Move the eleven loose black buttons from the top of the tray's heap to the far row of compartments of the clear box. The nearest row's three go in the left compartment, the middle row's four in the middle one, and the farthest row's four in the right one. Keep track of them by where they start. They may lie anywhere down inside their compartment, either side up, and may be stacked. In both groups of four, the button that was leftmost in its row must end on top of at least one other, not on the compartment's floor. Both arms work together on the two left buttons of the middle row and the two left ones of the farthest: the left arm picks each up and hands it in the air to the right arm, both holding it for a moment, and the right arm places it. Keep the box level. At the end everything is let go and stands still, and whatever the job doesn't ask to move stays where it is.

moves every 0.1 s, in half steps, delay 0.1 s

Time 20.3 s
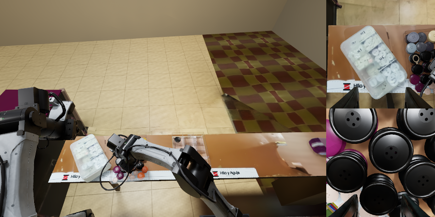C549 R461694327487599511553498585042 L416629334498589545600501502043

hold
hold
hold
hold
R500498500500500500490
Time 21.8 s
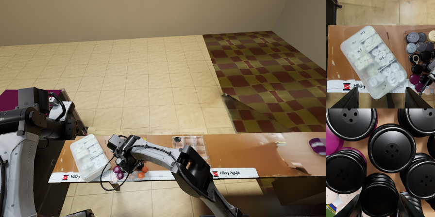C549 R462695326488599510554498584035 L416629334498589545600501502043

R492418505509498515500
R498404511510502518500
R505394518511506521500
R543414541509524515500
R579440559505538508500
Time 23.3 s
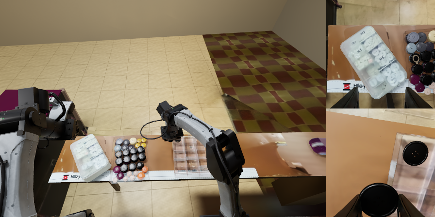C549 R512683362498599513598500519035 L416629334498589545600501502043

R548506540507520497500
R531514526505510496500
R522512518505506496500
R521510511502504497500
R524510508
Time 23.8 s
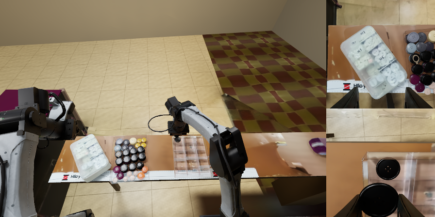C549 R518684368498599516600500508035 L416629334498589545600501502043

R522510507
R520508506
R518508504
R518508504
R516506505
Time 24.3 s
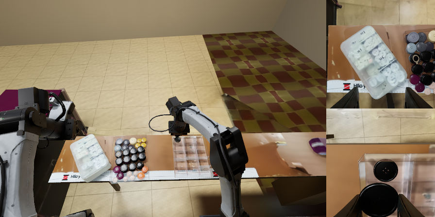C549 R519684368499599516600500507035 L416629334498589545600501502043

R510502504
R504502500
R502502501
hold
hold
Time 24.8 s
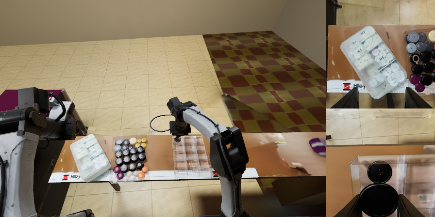C549 R521685369500599516600499506035 L416629334498589545600501502043

hold
R500508500
R500516500
R499528497
R500532496
R500526496
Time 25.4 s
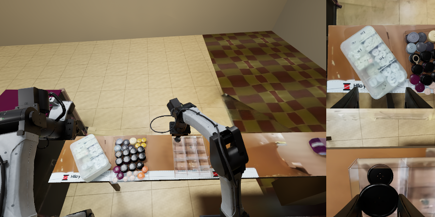C549 R521688369500599517600499507035 L416629334498589545600501502043

R500520496
R501516498
R499518497
R499518497
R502520497
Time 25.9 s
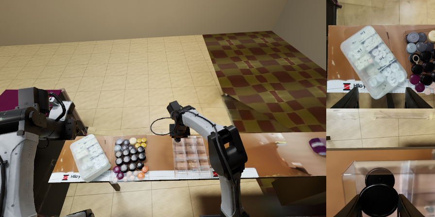C549 R521692369500599517600499507035 L416629334498589545600501502043

R499520497
R499514497
R501508498
R501502498
hold
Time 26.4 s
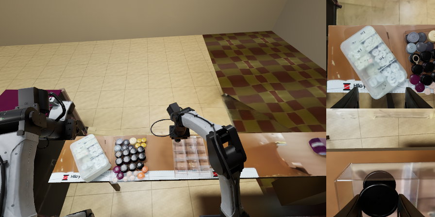C549 R521695369500599516600498507035 L416629334498589545600501502043

hold
R499500497500500500514
R501500498500500500507
hold
hold
hold
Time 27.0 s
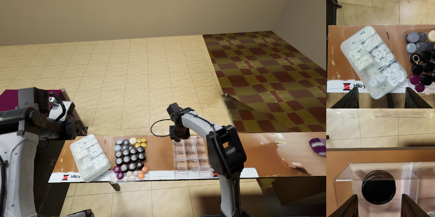C549 R521695368501599516600498507042 L416629334498589545600501502043

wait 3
R498478499503500502500
R498458499508500503500
R498428499515500507500
R498396499520500510500
R473400490520490510500
R449424475516482508500
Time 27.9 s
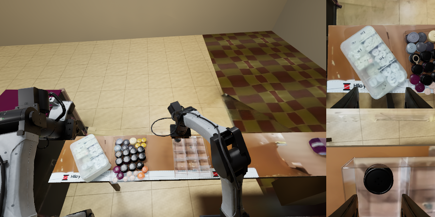C549 R521688368498598520600500507042 L416629334498589545600501502043

R411456449510466504500
R375474424504452500500
R357474415506444501500
R356472417506444501500
R358472418506444501500
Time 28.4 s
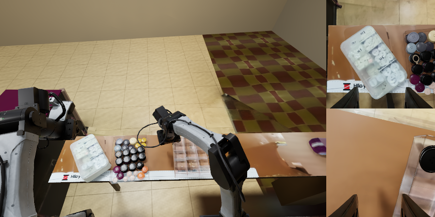C549 R502684355492597522595500532042 L416629334498589545600501502043

R353472422507444504500
R349480424505444503500
R351488421502444501500
R352490419502444501500
R353490417503444502500
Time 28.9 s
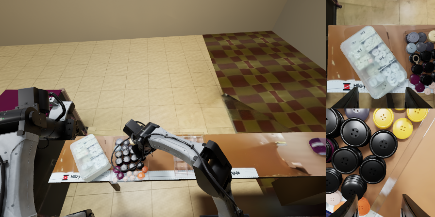C549 R473682338485597520576498565042 L416629334498589545600501502043

R379498429502454504500
R405506440500466504500
R443510459500480504500
R463510472500490504500
R475502484499494506500
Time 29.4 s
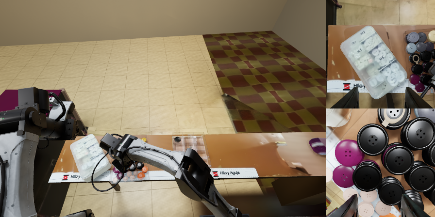C549 R455685326482597517558497581042 L416629334498589545600501502043

R483504482
R486506482
R488506481
R488504481
R488504481
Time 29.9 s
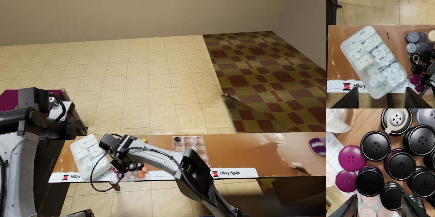C549 R454685326480596518558497582042 L416629334498589545600501502043

R487504483
R487504483
R489504484
R492500490
R495496497
R497496501
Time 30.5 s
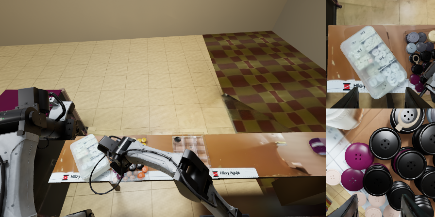C549 R453687324480597516556498583042 L416629334498589545600501502043

R496496502
R496496502
R498496503
R496494502
R498492503
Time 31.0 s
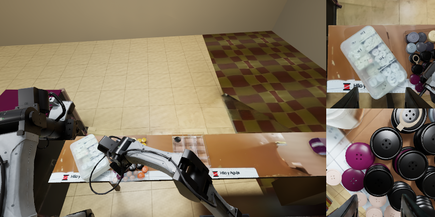C549 R453687324480597516556498583042 L416629334498589545600501502043

R498494503
hold
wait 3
R500514500
R499524502
R499528502
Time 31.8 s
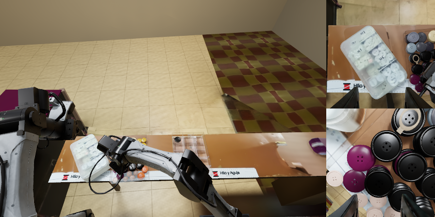C549 R452686324478596517556498583042 L416629334498589545600501502043

R506538499
R509542496497500493500
R510544495497502493500
R510542495497502493500
R510536495497500493500
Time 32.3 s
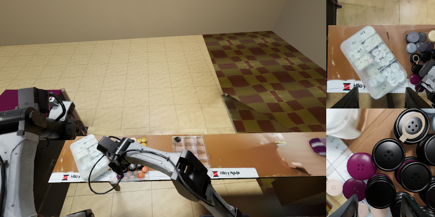C549 R451689325477596517556499583042 L416629334498589545600501502043

R510536495
R510536495
R511536493
R514532492
R513528494
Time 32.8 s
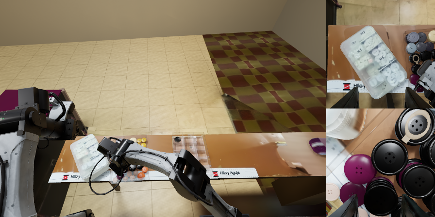C549 R450691325478596517556498583042 L416629334498589545600501502043

R513524494
R513524494
R513524494
R509516496
R504508498
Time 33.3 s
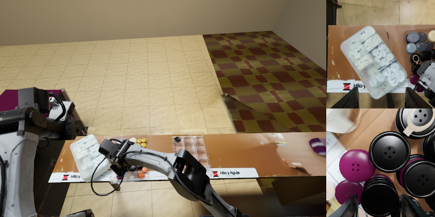C549 R452694324479596516556498583042 L416629334498589545600501502043

R501504498
hold
hold
hold
R500502500500500500490
R500502500500500500490
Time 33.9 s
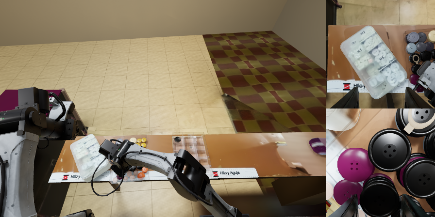C549 R452694324480597516556498583040 L416629334498589545600501502043

R500500500500500500495
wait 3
R500500500500500500507
hold
R500488500501500503500
R500474500503500507500
R497442501505502510500
R499410502508502517500
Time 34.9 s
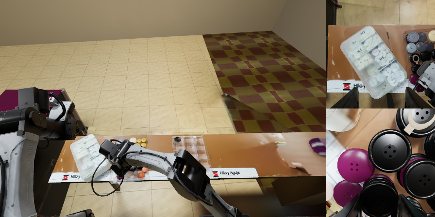C549 R452695324479596516556498583036 L416629334498589545600501502043

R512402510508506517500
R525398520505512518500
R565416548504528512500
R605442573499544506500
R636454595496558502500
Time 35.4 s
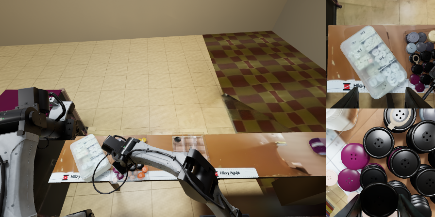C549 R457686326477595518561500579036 L416629334498589545600501502043

R643454599497562501500
R642452594499562502500
R640452593501562503500
R644454595500562500500
R646456594501562498500
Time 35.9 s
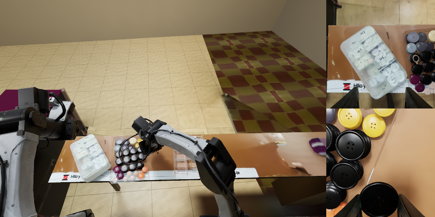C549 R486685346488597519587501550036 L416629334498589545600501502043

R645460593502560497500
R642460594504558498500
R614466581507548500500
R588474574509538501500
R553486547509522501500
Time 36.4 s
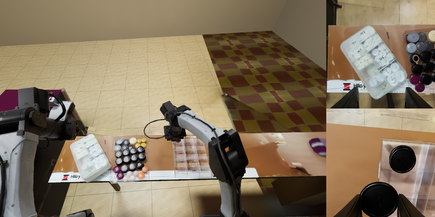C549 R515685363499599516599499514036 L416629334498589545600501502043

R531496534507512500500
R517498522507506500500
R514500516504504498500
R514498511
R514498509
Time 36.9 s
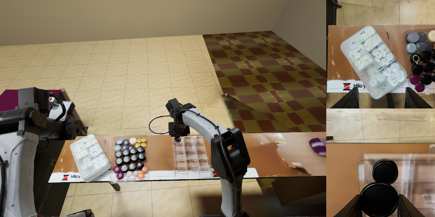C549 R519685367499598518600499509036 L416629334498589545600501502043

R514494509504504498500
R514492509504504498500
R512492507
R508492505
R504492505
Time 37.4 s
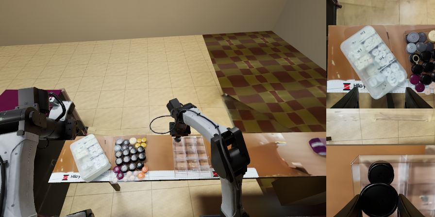C549 R521686368500598518600498507036 L416629334498589545600501502043

R501494503
R499494502
R499494502
R499494502
R499494502
R499494502
R499494502
R499494502
R499494502
R499494502
R499504502
R499512502
R501524498
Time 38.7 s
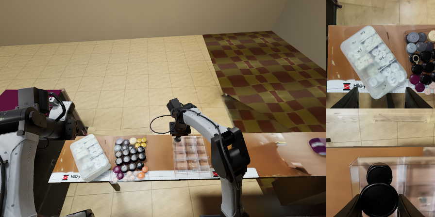C549 R521686369500598520600498507036 L416629334498589545600501502043

R504534490
R505530489
R505530489
R504530490
R504534490
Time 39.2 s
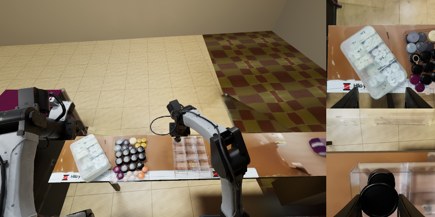C549 R520688370500598521600499507036 L416629334498589545600501502043

R504532490
R505534489495500497500
R506540487493500496500
R506536487493500496500
R505530489493500496500
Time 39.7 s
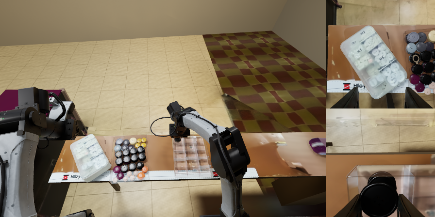C549 R520691370499597522600499507036 L416629334498589545600501502043

R505528489493500496500
R505528489492500497500
R505528489492500497500
R505528489492500497500
R504524490493500496500
R503520492
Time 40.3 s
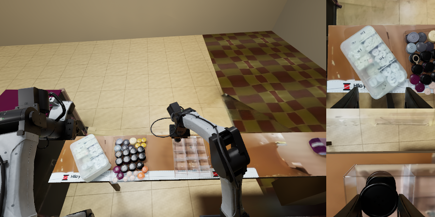C549 R521692369500598521600499507036 L416629334498589545600501502043

R501512494
R500506496
hold
hold
R498502499500500500514
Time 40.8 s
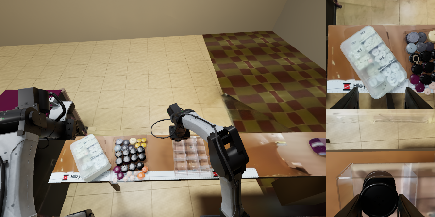C549 R521694369501598520600498507036 L416629334498589545600501502043

R500500500500500500507
hold
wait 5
R498474499505500503500
R498448499510500506500
R497422498515498507500
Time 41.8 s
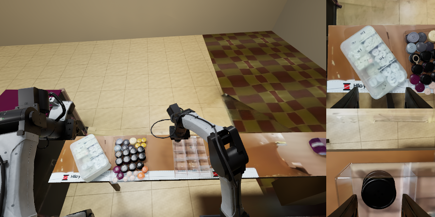C549 R521694368501598520600498507043 L416629334498589545600501502043

R494394499520496510500
R463404484516478508500
R434428470510458504500
R393454452501434498500
R365458444497418498500
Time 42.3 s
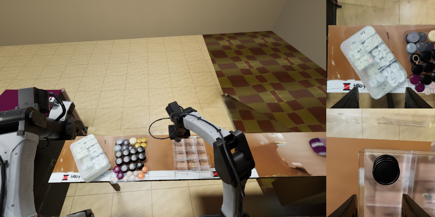C549 R517685363498598522599498517043 L416629334498589545600501502043

R351464444496410500500
R352480438492406497500
R354488435490406496500
R354486435489406498500
R374492445492422502500
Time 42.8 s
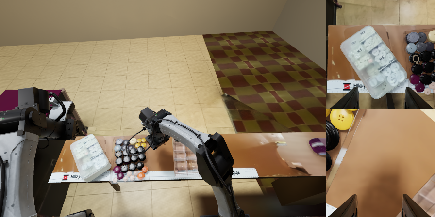C549 R490683349496599511574495567043 L416629334498589545600501502043

R397500454493436503500
R435506469497460505500
R458508481499476506500
R475502487499488509500
R480500490499492506500
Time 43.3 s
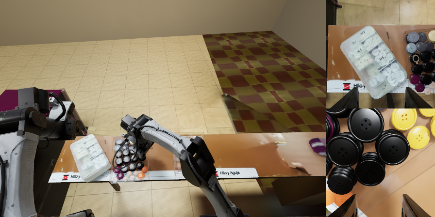C549 R475686341495600506550497586043 L416629334498589545600501502043

R487500487497494505500
R489496488497494505500
R489496488497494505500
R489496488497494505500
R489494488497494505500
R490494489498494503500
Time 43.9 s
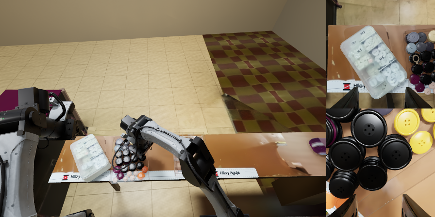C549 R474687341494600506549498587043 L416629334498589545600501502043

R494494494
R497494498
R498494499
R499496502
R499494502
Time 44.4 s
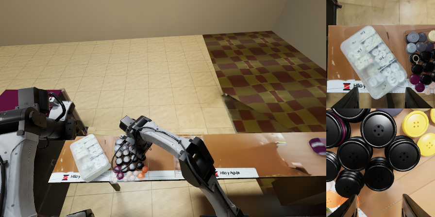C549 R474687339493600505547499588043 L416629334498589545600501502043

R499496502
R499496502
R499496502
R499496502
R499496502
R499496502
R499496502
R496510502
R495522504
R496524502
R504534498
R505538496
R505540496496500495500
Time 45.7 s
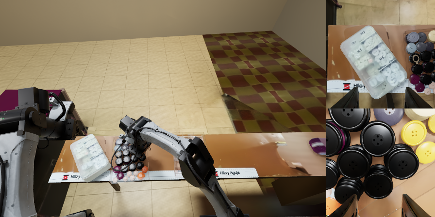C549 R472687341490599507547499588043 L416629334498589545600501502043

R506542494496500495500
R506540494494500494500
R507542493495500492500
R507542493494500494500
R507544493494502494500
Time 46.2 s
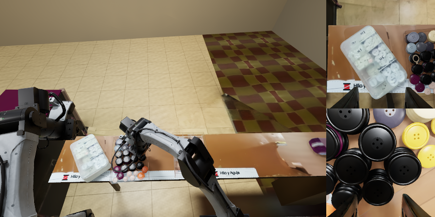C549 R471690341490599507547498588043 L416629334498589545600501502043

R510540492495502492500
R509534494494502494500
R509532494494502494500
R509532494494502494500
R509532494494502494500
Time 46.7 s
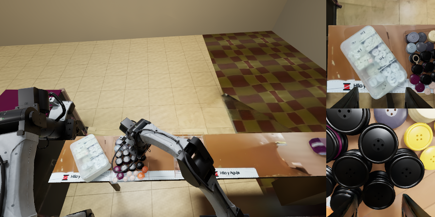C549 R471691341490599507547498588043 L416629334498589545600501502043

R508528495494502494500
R505516496
R503506499
hold
hold
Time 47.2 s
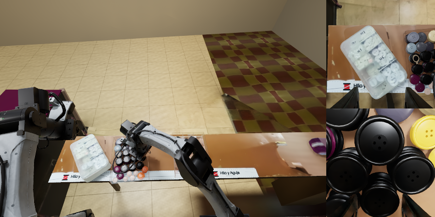C549 R472695340492600505547499588043 L416629334498589545600501502043

R502500501500500500489
R502500501500500500490
R502500501500500500495
hold
hold
